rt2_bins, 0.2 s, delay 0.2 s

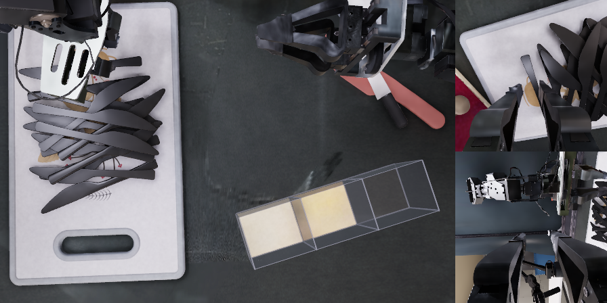R 30 -50 221, 12 99 0, 0 0 -100, 27. L 54 136 48, 1 -1 -100, -98 22 -1, 20. Camera -116 -2 709, 7 -2 -100, 0 -100 2

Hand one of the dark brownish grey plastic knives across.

0 128 128 128 128 128 128 151 128 128 127 128 129 156 176
